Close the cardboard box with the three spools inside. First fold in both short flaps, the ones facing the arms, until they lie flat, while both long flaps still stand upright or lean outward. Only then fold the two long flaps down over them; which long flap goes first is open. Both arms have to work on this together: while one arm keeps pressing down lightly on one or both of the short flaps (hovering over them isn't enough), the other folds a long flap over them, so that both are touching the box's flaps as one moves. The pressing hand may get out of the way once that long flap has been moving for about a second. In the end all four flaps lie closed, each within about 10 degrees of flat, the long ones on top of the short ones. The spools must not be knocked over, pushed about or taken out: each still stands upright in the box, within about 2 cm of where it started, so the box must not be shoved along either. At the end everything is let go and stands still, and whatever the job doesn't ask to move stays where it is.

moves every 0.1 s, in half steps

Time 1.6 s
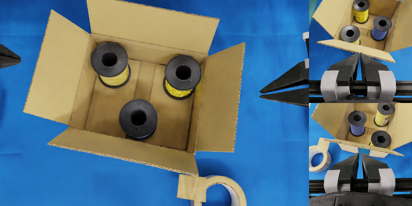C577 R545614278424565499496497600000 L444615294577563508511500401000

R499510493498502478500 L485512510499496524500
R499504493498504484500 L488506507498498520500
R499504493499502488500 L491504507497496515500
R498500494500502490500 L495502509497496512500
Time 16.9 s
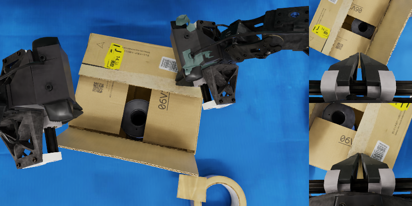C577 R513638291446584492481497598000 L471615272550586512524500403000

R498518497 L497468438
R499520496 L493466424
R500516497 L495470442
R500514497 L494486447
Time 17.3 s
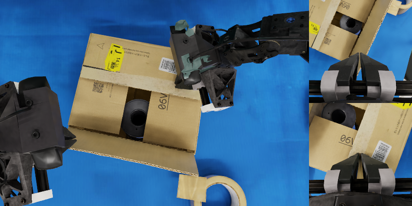C577 R513641290446583492481498598000 L470613260550586513524501403000

R499514498 L490500445501498494500
R500516500 L484508431
R502514499 L488530443
R500512500 L494548464
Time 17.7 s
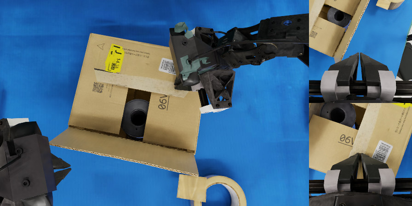C577 R513642290445583492482498598000 L467618250550585513524500403000

R500512500 L498554481
R500512500 L502558503
R502512499 L505562519
R503512500 L506548523
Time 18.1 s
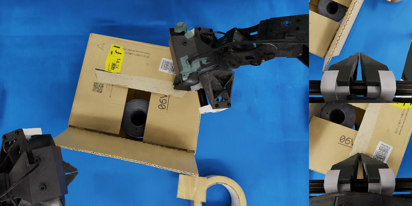C577 R512642290445583492482498598000 L467630249551585513523501403000

R509488498500498500500 L511508547
R513468497498498501500 L515478567
R514458499 L515464567
R521438501500502510540 L516466572498496494500
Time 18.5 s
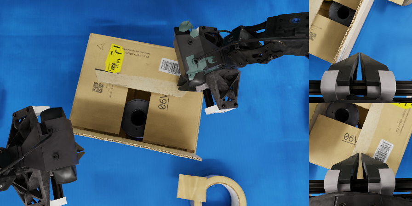C577 R515638289445583490480499598005 L469630258550585514524502403000

R530426502498502514540 L515470574
R531432501498502514540 L516474572
R543442499498502514531 L514488573498496494500
R556448500498504514517 L515500574
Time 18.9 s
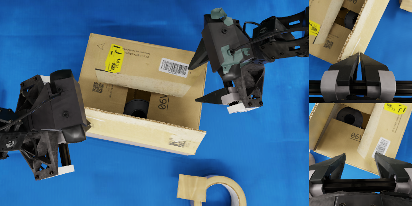C577 R521627287438578489480498598056 L472630270551585513524501403000

R552454502498504514507 L512504570
R557458501498502514500 L513514561
R564462498496502514500 L512526557
R553470499496504511500 L510522545
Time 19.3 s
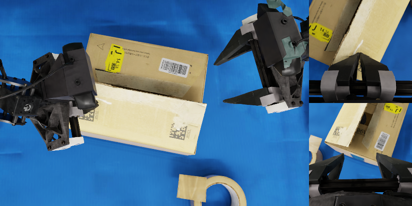C577 R531619286431572488481498598059 L474634280552585513524500403000

R529486505498504504500 L507524535
R509498505 L505528526
R502504509 L503526520
R502504509 L504522518
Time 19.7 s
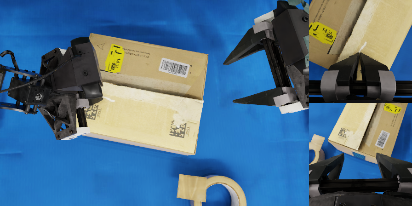C577 R534618285430570488480498598059 L475640284552585513525499403000

R501506507 L503514513
R500506510 L501512512
R499504508 L500508510
R499502508 L499512508
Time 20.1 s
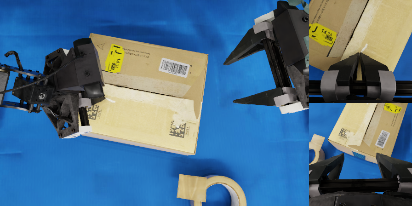C577 R534618285430571488480498598059 L476642285553584512524499403000

R499504508 L496512508
R499502508 L495510509
R499504508 L489484509503498500500
R499504508 L485456510502498496500
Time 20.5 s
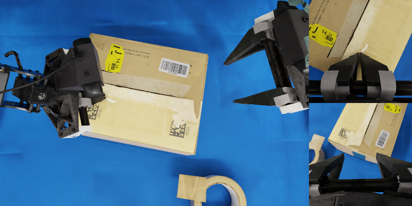C577 R534618285430571488480498598059 L475642285553584513524500403000

R499504508 L471434512504498492540
R499504508 L466416512503500485540
R499504508 L471432508502500486540
R501502507 L462444507503500485530
